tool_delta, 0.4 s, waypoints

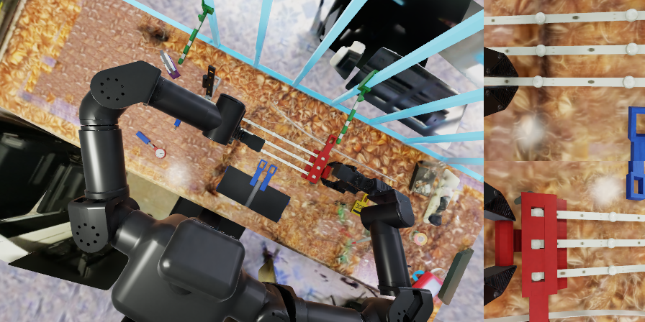R 358 981 -67, -31 94 16, 45 0 89, 56. L -42 971 90, 0 100 0, -45 0 -89, 11. Camera 996, 0 100 -2, 100 0 0

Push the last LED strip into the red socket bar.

R500500500500500500458 L502500500500500500515
